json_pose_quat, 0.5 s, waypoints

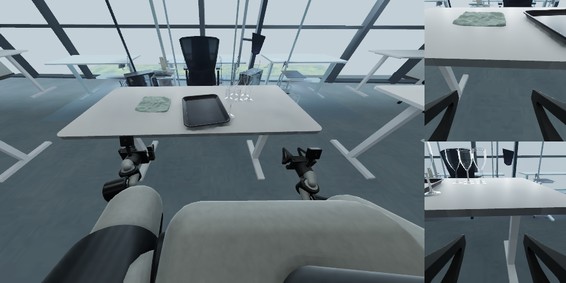R 436 -334 30, 100 0 1, -1 -100 0, 71. L 456 396 35, 96 9 -27, 9 -100 -1, 89. Base. Camera 65 59 477, 69 -1 -72, -1 -100 0
{"right": {"position": [0.436, -0.334, 0.030], "rotation": [0.003, 0.705, -0.001, 0.709], "gripper": 0.071}, "left": {"position": [0.456, 0.396, 0.035], "rotation": [0.029, -0.795, -0.034, -0.605], "gripper": 0.089}, "base": [0.000, 0.000, 0.000]}

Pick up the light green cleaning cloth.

{"right": {"position": [0.436, -0.332, 0.106], "rotation": [0.000, 0.702, -0.001, 0.713], "gripper": 0.072}, "left": {"position": [0.456, 0.396, 0.109], "rotation": [0.029, -0.793, -0.034, -0.608]}}
